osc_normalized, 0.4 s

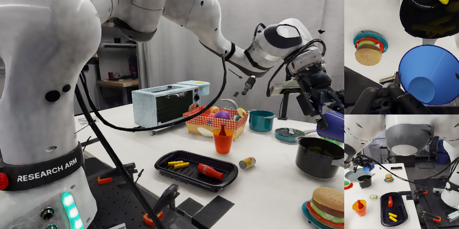R 594 -321 166, -31 -53 -79, 87 -50 -1, 74. Camera -70 -396 360, 66 70 -27, 71 -70 -4

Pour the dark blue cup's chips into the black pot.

[-0.142, 0.131, -0.044, 0.381, -0.220, -0.001, 0.22]
